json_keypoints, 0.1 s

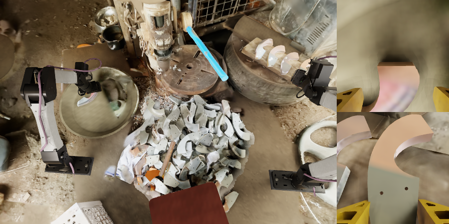R 455 -552 265, 74 -32 -59, -38 -92 3, 38. L 452 545 35, 24 10 -97, 32 -95 -2, 62. Camera -81 0 1021, 39 7 -92, 7 -100 -4
{"right": {"points": [366.6, -512.9, 336.6, 466.0, -524.7, 264.5, 444.0, -578.5, 266.3]}, "left": {"points": [423.0, 533.3, 150.9, 464.9, 506.1, 34.4, 438.2, 583.9, 35.6]}}

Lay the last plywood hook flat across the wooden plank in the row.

{"right": {"points": [368.5, -512.6, 326.9, 462.8, -539.5, 257.1, 455.7, -558.2, 257.5]}, "left": {"points": [427.6, 534.3, 140.4, 471.2, 508.0, 24.3, 445.3, 585.6, 25.8]}}
